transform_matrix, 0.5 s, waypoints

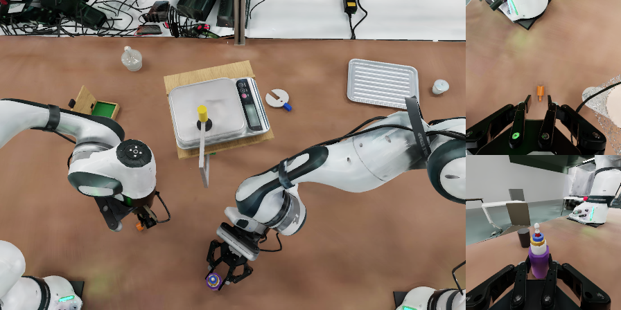R 66 60 48, -75 53 -40, 58 81 -1, 41. L 232 284 73, -15 20 -97, 81 59 0, 41. Camera 3 0 1023, 42 2 -91, 3 -100 -1
right matrix: -0.321 0.584 -0.746 0.066 0.239 0.812 0.532 0.060 0.916 -0.008 -0.400 0.048; gripper: 0.041
left matrix: -0.572 0.807 -0.146 0.232 0.783 0.591 0.195 0.284 0.244 -0.003 -0.970 0.073; gripper: 0.041

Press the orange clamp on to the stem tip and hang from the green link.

right matrix: -0.323 0.582 -0.746 0.066 0.239 0.813 0.531 0.060 0.916 -0.007 -0.402 0.048; gripper: 0.000
left matrix: -0.575 0.812 -0.099 0.223 0.802 0.583 0.127 0.295 0.161 -0.007 -0.987 0.019
